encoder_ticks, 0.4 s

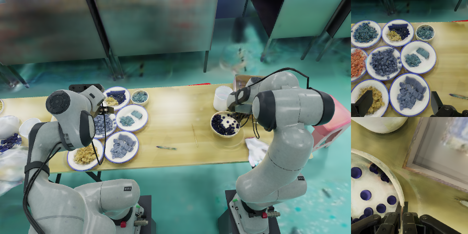R joints 3 13 -10 -141 7 152 -24, 472 -362 61, -1 2 -100, 19 -98 -2, 5. L joints 4 -65 5 -161 2 125 8, 349 361 409, 50 1 -87, -2 -100 -2, 87. Camera -200 35 1171, 55 -1 -84, -6 -100 -3
2083,2192,1940,439,2133,3781,1773,5,2095,1303,2108,212,2072,3471,2137,87

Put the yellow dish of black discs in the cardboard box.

2082,2200,1940,445,2133,3780,1775,0,2095,1303,2108,212,2072,3471,2137,87
